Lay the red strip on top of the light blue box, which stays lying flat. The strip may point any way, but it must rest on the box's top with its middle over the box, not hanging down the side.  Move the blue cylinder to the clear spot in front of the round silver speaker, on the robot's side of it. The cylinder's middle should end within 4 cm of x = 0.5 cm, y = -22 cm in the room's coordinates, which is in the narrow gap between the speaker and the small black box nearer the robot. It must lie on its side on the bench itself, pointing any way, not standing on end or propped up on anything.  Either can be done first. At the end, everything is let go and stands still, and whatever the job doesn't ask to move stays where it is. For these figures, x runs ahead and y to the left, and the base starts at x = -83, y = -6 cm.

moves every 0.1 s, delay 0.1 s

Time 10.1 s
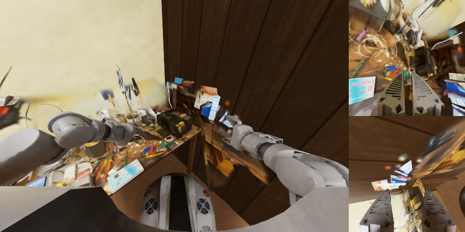C530 R567579357500535594499594465119e542588205 L451599360524569568559434547026e378547234 E500530

L502509504495509508500e493456528
L503516501493510509500
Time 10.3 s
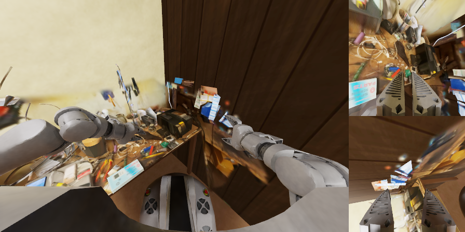C530 R567579357500535594499594465119e542588205 L451601361524572565565438545026e377539239 E500530

L503511502494509508500
L502508505495509508500
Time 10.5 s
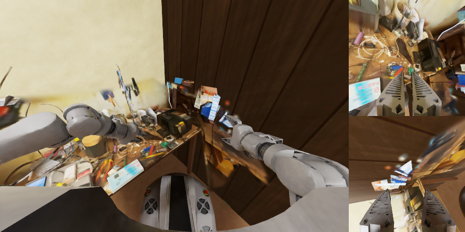C530 R567579357500535594499594465119e542588205 L452604361524577559571445543026e376532245 E500530

L503510505494511509500
L501507505496509508500
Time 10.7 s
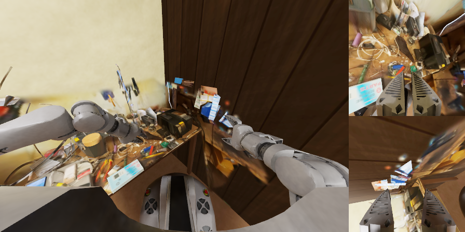C530 R567579357500535594499594465119e542588205 L453609360524582552577451541026e377526251 E500530

L499495514499509508500
L501498512497510508500
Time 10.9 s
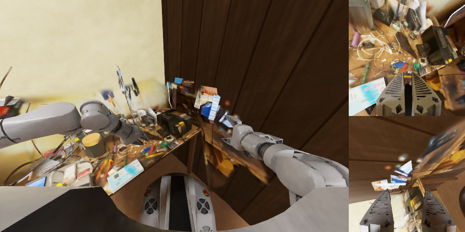C530 R567579357500535594499594465119e542588205 L453613359523585547581457539026e378523257 E500530

L503491517498510508500e502499535
L505491520498512509500e504486542
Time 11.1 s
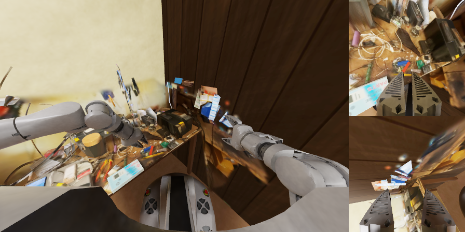C530 R567579357500535594499594465119e542588205 L453616358522588542585462537026e378524261 E500530

L504492521497514511500e507473551
L502491521497514511500e509465552
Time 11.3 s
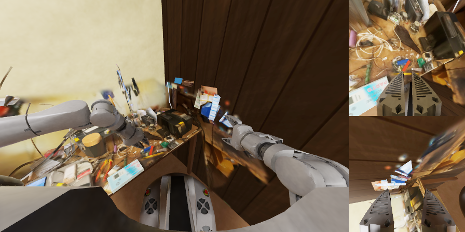C530 R567579357500535594499594465119e542588205 L454618358521590538587465534026e378523266 E500530

L501493521496516513500e515458558
L500495521495518515500e522453563
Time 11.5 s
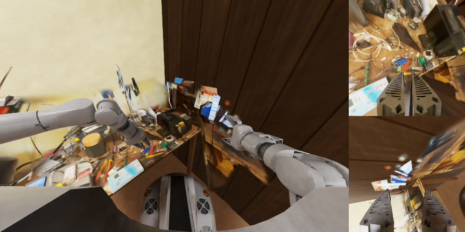C530 R567579357500535594499594465119e542588205 L456620358521592534589468531026e379522272 E500530

L497494520496518516500e524452559
L493495521496518517500e530451558
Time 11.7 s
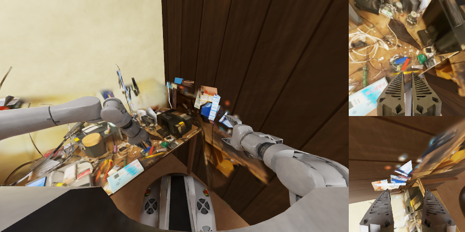C530 R567579357500535594499594465119e542588205 L458622358520594528592472526026e381519279 E500530

L490494522497517517500e533454553
L492492523498515515500e533462545
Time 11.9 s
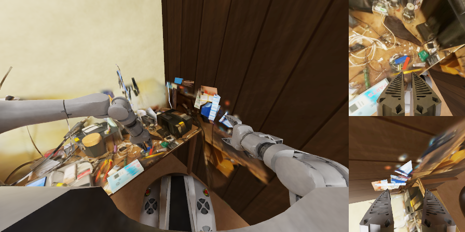C530 R567579357500535594499594465119e542588205 L457626358514597521597482518026e385513288 E500530

L501484523501508506500
L504497508499506504500
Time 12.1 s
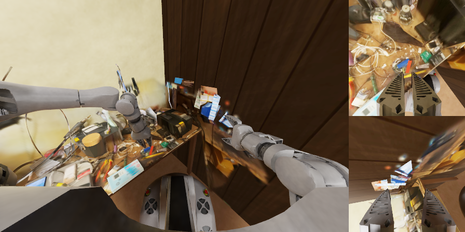C530 R567579357500535594499594465119e542588205 L456624363508598520599490509026e391507296 E500530

L502506502496506505500
L502507501496506505500e524484521
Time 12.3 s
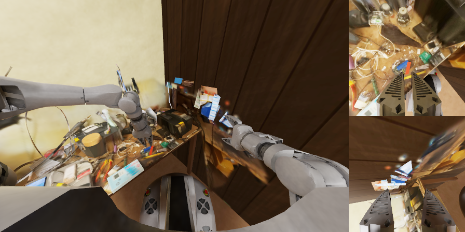C530 R567579357500535594499594465119e542588205 L456624364506598518600493506026e394506299 E500530

L502505502497506505500e524481518
L504497507499505503500
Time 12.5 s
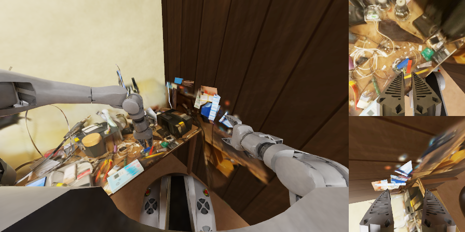C530 R567579357500535594499594465119e542588205 L456627363503599514600497502026e398503303 E500530

L504500505498504503500
L502504501497504503500e520488512
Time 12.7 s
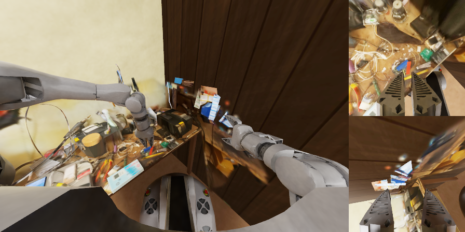C530 R567579357500535594499594465119e542588205 L456627365501599513600499499026e402501306 E500530

L501505500498504503500e521485511
L503498505499504503500
